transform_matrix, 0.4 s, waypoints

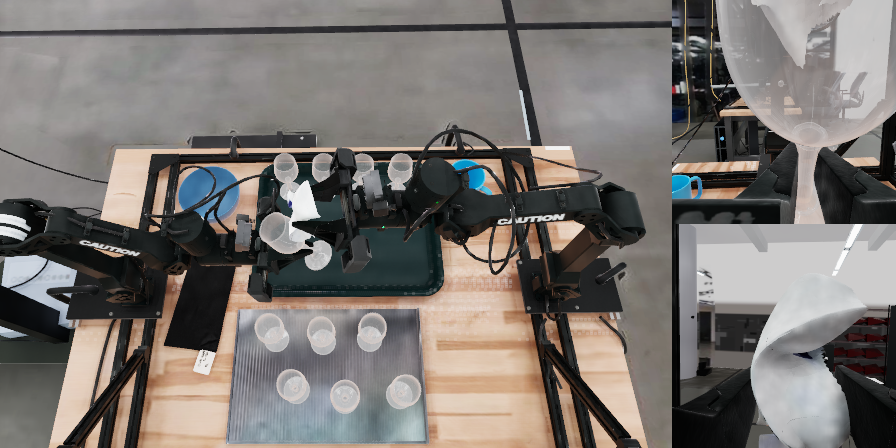R -10 63 465, -12 96 25, 99 12 2, 40. L -7 62 311, -6 -99 14, -100 5 -2, 8. Camera -302 4 1047, 42 1 -91, -1 -100 -1
right matrix: 0.006 0.993 -0.117 -0.010 -0.247 0.115 0.962 0.063 0.969 0.024 0.246 0.465; gripper: 0.040
left matrix: -0.013 -0.998 -0.056 -0.007 0.144 0.053 -0.988 0.062 0.990 -0.021 0.143 0.311; gripper: 0.008

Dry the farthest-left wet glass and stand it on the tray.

right matrix: 0.006 0.993 -0.117 -0.010 -0.248 0.115 0.962 0.063 0.969 0.023 0.247 0.465; gripper: 0.035
left matrix: 0.109 -0.960 0.258 -0.005 0.151 -0.241 -0.959 0.063 0.982 0.143 0.119 0.310; gripper: 0.000
